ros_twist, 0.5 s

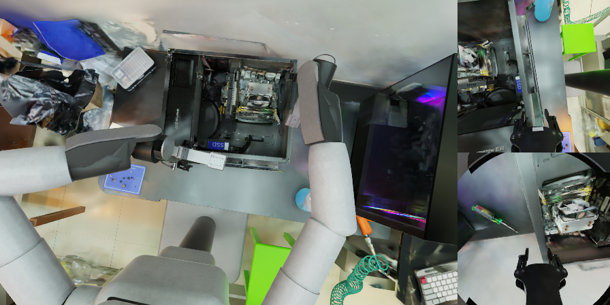R 668 -264 170, 34 -1 -94, 15 99 5, 50. L 357 46 170, -1 -18 -98, -100 6 0, 55. Camera 338 -84 1028, 6 1 -100, 16 -99 0

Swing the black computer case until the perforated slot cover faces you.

right_twist: {linear: {x: -0.052, y: -0.021, z: 0.004}, angular: {x: 0.00, y: 0.00, z: -0.07}}
right_gripper: {position: 0.049}
left_twist: {linear: {x: -0.014, y: 0.020, z: -0.003}, angular: {x: 0.02, y: 0.02, z: -0.06}}
left_gripper: {position: 0.053}
